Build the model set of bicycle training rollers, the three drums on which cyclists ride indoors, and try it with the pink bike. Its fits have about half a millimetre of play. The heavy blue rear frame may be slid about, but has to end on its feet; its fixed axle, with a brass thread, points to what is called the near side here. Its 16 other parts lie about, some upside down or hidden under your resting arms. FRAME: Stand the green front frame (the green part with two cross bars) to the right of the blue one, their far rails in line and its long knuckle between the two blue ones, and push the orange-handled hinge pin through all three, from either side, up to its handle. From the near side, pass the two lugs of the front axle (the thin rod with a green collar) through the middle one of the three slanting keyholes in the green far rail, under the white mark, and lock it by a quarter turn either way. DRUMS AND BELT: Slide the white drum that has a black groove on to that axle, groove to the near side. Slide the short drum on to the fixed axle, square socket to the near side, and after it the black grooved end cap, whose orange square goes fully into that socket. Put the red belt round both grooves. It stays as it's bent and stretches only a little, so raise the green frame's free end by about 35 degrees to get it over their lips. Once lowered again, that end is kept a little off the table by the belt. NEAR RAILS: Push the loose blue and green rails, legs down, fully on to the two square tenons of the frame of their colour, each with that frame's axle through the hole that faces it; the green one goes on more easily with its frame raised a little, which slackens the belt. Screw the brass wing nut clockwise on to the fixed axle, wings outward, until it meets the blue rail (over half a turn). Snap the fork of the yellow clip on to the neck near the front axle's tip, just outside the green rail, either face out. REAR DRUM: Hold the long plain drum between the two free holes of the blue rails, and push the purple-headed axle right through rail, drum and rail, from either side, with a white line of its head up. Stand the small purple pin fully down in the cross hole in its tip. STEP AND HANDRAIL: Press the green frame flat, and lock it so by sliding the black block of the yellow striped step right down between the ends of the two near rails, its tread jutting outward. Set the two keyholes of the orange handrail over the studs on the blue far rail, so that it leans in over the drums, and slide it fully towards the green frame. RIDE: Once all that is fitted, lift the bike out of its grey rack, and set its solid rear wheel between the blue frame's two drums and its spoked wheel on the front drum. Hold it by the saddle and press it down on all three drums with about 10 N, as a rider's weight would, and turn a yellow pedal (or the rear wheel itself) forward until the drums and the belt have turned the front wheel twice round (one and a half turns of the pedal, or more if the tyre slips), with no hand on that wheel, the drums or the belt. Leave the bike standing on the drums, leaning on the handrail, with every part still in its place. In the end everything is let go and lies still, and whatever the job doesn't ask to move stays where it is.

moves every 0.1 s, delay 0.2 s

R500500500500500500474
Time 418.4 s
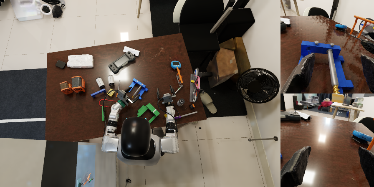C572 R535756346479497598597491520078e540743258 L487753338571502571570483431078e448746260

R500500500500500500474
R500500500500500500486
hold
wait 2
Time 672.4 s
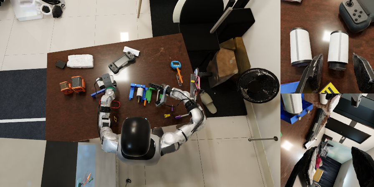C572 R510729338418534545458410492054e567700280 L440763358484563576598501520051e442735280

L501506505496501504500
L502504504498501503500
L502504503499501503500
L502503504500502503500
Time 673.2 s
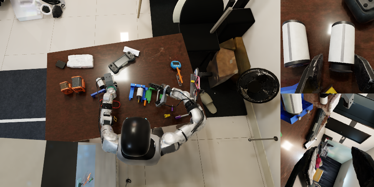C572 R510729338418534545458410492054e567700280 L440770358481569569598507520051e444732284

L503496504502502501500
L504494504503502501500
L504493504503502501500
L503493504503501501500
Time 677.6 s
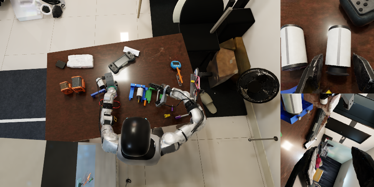C572 R510729338418534545458410492054e567700280 L441769360481567571598508519051e444732284

hold
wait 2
L500501500499500500460
L500501500499501500460
L500501500500501500462
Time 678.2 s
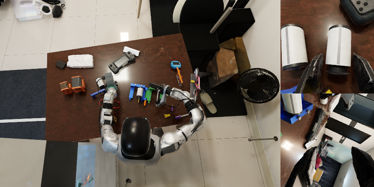C572 R510729338418534545458410492054e567700280 L441769359481568571598508519039e444732284

L500501500500500500462
L500501500500500500462
hold
hold
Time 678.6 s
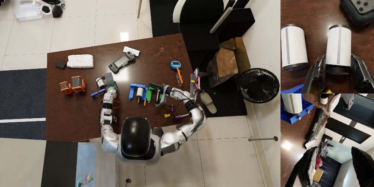C572 R510729338418534545458410492054e567700280 L440769360481568571598508518039e444732284

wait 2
L501491499
L501481499
L506470502503502500490
L509463507507504500490
L518465512513507501490
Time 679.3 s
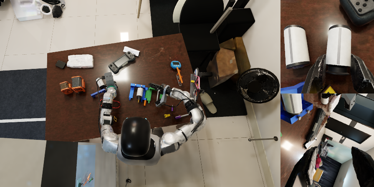C572 R510729338418534545458410492054e567700280 L441766359481568571598509518039e443732284

L523470515517509502490
L527476515520511501490
L528479513520511501490
L528482507519510496490
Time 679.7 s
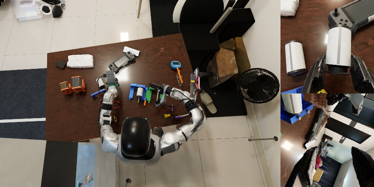C572 R510729338418534545458410492054e567700280 L447756363488556582599507509039e443733283

L528484501518510492490
L525487493516509487490
L523487489514508484490
L520488485512507481490
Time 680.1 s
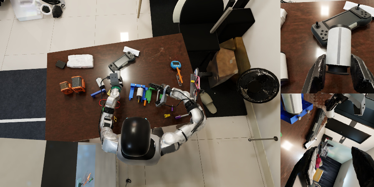C572 R510729338418534545458410492054e567700280 L456754362502540592600498498040e443737277

L517488484510506479490
L516489481508506478490
L516490480507506478490
L518489480506506478490
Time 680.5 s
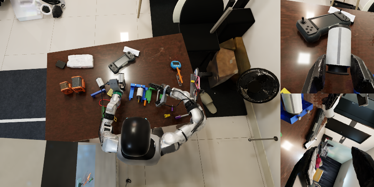C572 R510729338418534545458410492054e567700280 L462754356516531594597479491040e443741270

L520488480504506478490
L525485480501507479490
L529483480499508479490
L533482482496510482490
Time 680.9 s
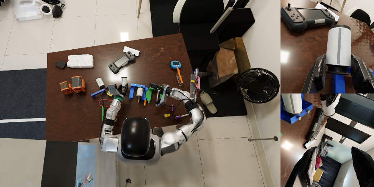C572 R510729338418534545458410492054e567700280 L469751348531521593586453483040e444745262

L534482484494510484490
L534482487493510488490
L534481489492510489490
L533481491491510491490
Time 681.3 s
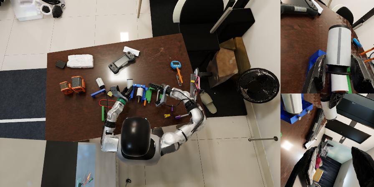C572 R510729338418534545458410492054e567700280 L479747343543520588575438478040e446745261

L534482491491510492490
L532484491491509493490
L528486492492508494490
L523488493494507494490
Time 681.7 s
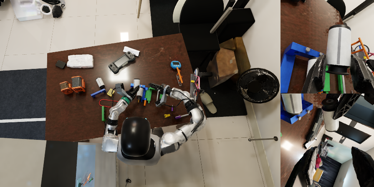C572 R510729338418534545458410492054e567700280 L490740341554524581567429477040e450745266

L514493495496505496490
L512495495496504496490
L512494496497504497490
L513493496497504496490
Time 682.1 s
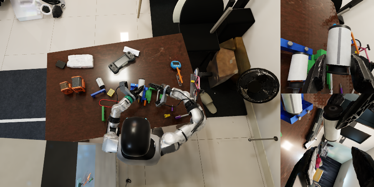C572 R510729338418534545458410492054e567700280 L497737339560528575562425478040e453744270

L512494496497504497490
L511495496497504497490
L511495496498504497490
L512495496498503497490
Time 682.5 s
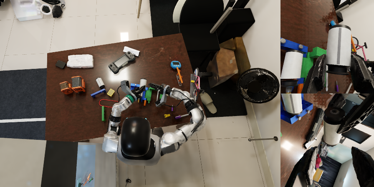C572 R510729338418534545458410492054e567700280 L499735338562529573560423479040e454744272

L510495496498503497490
L508496497499502498490
L506498497
L505498498
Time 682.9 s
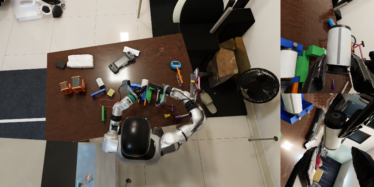C572 R510729338418534545458410492054e567700280 L501734338564529571558421480040e455743273

L504498498
L504498498
L504498498
L504498498
L504498498
L504498498
L503498498
L502499499
L502499499
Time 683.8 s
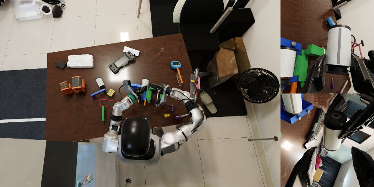C572 R510729338418534545458410492054e567700280 L502734338565529570558421480040e456743273

L502498499
L502499499
L502499499
L502499499
L502499499
L502499499
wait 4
R495502504
R490505508499500500500
R488507511
R490508511499502498500
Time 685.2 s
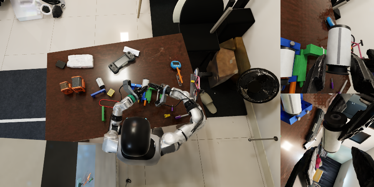C572 R508729339417533545459409492054e566701281 L503733337565529570557421479040e456743273

R494506508
R494505506
R494504505
R493504505
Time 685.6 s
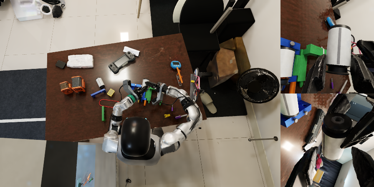C572 R505731342418535545458410493054e563702284 L503733337565529570557421479040e456743273

R496503504
R497503503
R496504503
R496503503
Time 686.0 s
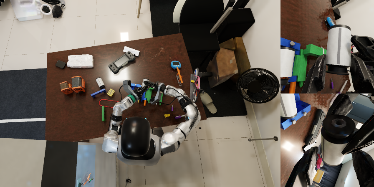C572 R503732343418535546458409494054e562703286 L503733337565528570557421479040e456743273

R496503503
R496503503
R497503502
R499502501
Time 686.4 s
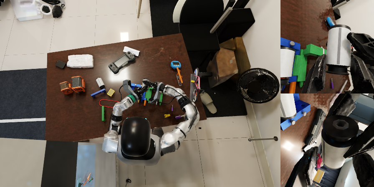C572 R501733344418535546458409494054e561704287 L503733337565528570557421479039e456743273

hold
hold
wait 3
R500500500500500500460
R500500500500500500460
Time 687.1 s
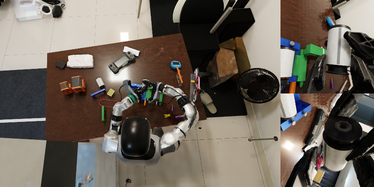C572 R501734344419535546457410494054e560704287 L503733337565528570557421479039e456743273

R500500500500500500460
R501500501500500499461
R501500501500500499461
R500501500500500500461
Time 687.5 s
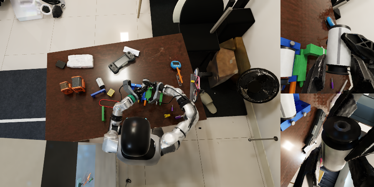C572 R501733344418535546458410493040e560704287 L503733337565529570557421479039e456743273

hold
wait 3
L500500500500501500514
L500500500500501500514
L500500500500500500512
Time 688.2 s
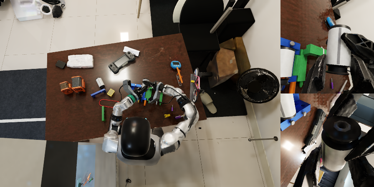C572 R500733344418535546458410493040e560704287 L503733337565528570557421479040e456743273

hold
hold
L498500501
L498500501
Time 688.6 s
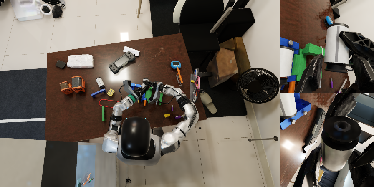C572 R501733345419535546457410493040e560704287 L503733337566528569556420478052e456743273

L498500501
hold
L494498496
L490496491
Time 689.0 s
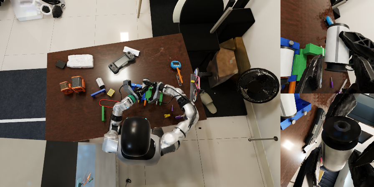C572 R501733345419535546457410493040e560704287 L503733337566528570557421478052e456743272

L488495489
L492497492
L494498494
L494499494
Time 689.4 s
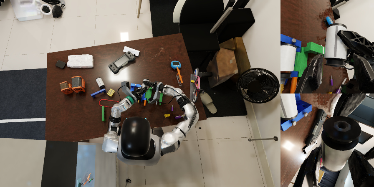C572 R501734344418535546457410494040e560704287 L500732334566528570557420479052e454744271

L493500493
L493500494e503502496
L493499494e504502497
L493499494
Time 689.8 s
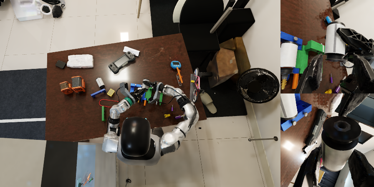C572 R501734344418535546457410494040e560704287 L498730332566528570557420478052e454744270

L494501495
L497502497
L498503499
L499503500
